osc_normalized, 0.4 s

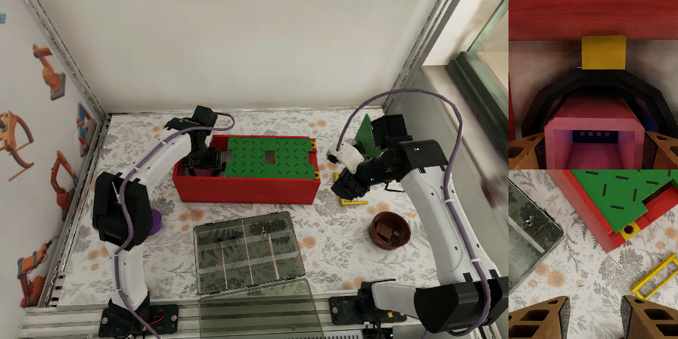R 265 -225 236, 30 38 -88, 77 -64 -1, 35. L 426 143 100, 27 -1 -96, -7 -100 -1, 61. Camera -102 16 879, 54 -3 -84, -5 -100 1

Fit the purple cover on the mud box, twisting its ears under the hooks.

[0.000, 0.000, 0.000, 0.000, 0.000, 0.000, 0.22, 0.000, -0.002, 0.166, 0.002, 0.005, 0.001, -0.29]
